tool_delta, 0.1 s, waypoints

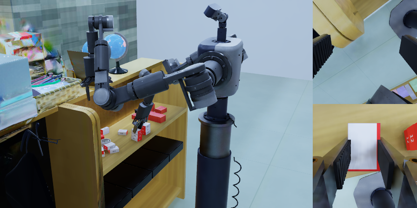R -110 819 1817, -30 92 27, 66 0 75, 28. L -263 512 1474, 2 100 0, 90 -2 43, 74. Camera 883, 0 34 94, 100 0 0

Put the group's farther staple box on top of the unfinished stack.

R503501495499500501517 L500500500500500500500
